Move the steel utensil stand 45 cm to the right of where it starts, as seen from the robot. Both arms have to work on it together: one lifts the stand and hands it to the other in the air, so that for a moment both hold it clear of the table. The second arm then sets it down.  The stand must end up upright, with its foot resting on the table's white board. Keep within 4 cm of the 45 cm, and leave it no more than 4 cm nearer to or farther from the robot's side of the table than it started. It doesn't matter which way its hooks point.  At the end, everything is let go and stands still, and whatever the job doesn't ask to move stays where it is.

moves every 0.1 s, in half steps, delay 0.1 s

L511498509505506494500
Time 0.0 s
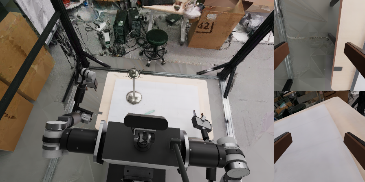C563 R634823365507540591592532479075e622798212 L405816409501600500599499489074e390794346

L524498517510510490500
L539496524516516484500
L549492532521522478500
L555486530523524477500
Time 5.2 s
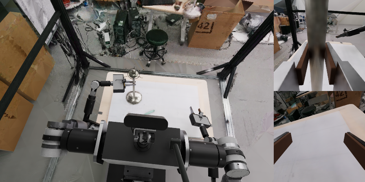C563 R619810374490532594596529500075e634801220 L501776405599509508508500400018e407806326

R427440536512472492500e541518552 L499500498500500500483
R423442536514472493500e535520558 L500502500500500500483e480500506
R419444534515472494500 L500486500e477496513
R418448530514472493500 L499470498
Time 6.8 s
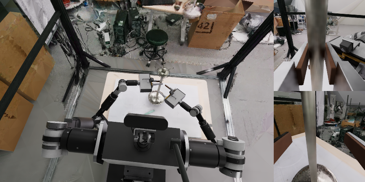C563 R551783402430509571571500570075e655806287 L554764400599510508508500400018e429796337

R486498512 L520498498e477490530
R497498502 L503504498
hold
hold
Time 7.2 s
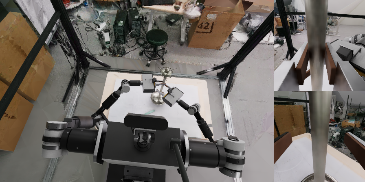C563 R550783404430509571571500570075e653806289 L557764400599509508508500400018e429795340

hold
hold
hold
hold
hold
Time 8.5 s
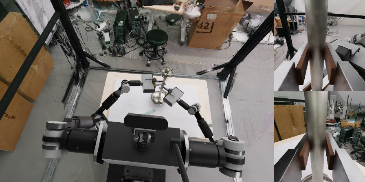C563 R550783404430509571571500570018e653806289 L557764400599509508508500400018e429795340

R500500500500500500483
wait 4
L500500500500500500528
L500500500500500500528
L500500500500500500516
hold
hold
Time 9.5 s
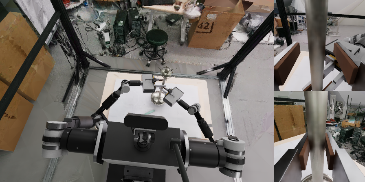C563 R550783404430509571571500570018e654805289 L557764400599509508508500400045e428795340

hold
R516500499 L484500499500500500529
R532500497 L469500497500500500529
R553500495 L449502496498500501509e433506522
R570500493 L436502495e415506525
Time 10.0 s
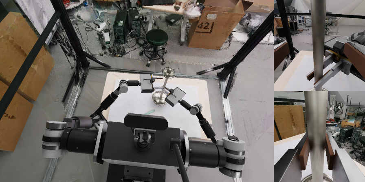C563 R557783403430509571571501570018e661802287 L550763399599509508508499400074e423796340

R596502492 L437504497
R614504492 L443502495
R618508492 L459502497
R621508489 L470502499
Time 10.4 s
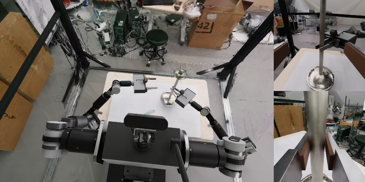C563 R579783401430509571571500570018e678794280 L539764398599509508508500400074e410798342

R619514489 L486500500e476498507
R615518491 Le485496510
R588526493
R560536495
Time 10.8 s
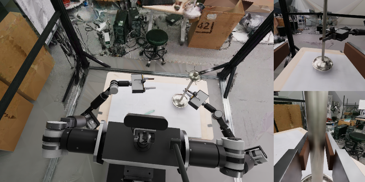C563 R604788399430509571571500570018e683791268 L537764398599509508508500400074e407798343

R528536498e475520478
R510534500e472522488
R503524501
R500516500
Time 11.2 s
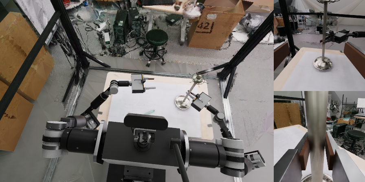C563 R606794399430509571571500570018e680794264 L537764398599509508508500400074e407797343

R499512498
R500512500 Le490496507
R500506500 Le490496507
hold
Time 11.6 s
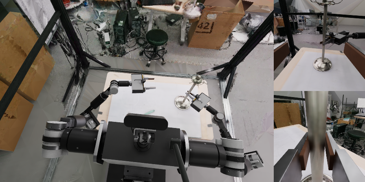C563 R606795399430508571571500570018e679795264 L537764398599509508508500400074e406797344

R500504500
R500504500
R500504500
R500504500
R500504500
R500504500
R500504500500500500528
R500504500500500500528
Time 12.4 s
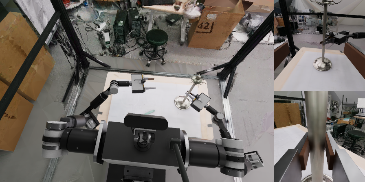C563 R606796399430509571571500570030e679795264 L537764398599509508508500400074e406797344

R499502498500500500515
hold
hold
hold
R514498488500500500529
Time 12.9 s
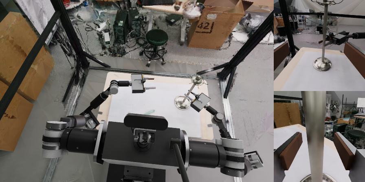C563 R607796398430509571571500570055e679794262 L537764398599509508508500400074e406797344

R525496476500500500529
R540494460500500500510
R551494448
R551496450
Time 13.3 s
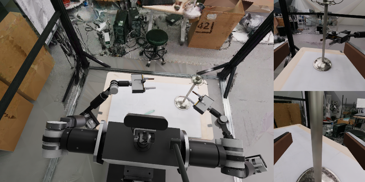C563 R615794389430508571571500570074e682791254 L537764398599509508508500400074e406797344

R545496457
R533496467
R523498477
R511498488
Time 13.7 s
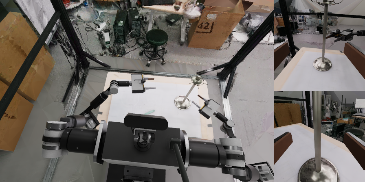C563 R622794383430508571571500570074e685787247 L537764398599509508508500400074e406797344

hold
hold
hold
hold
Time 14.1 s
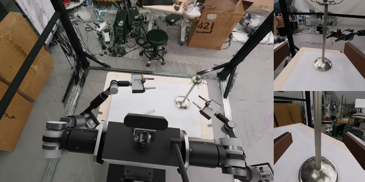C563 R622794383430509571571500570074e685787246 L537764398599509508508500400074e406797344

hold
hold
hold
hold
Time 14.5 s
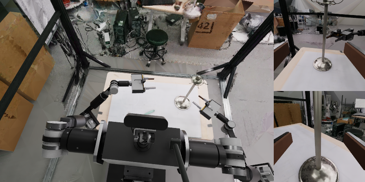C563 R622794383430509571571500570074e685787246 L537764398599509508508500400074e406797344

hold
hold
hold
hold
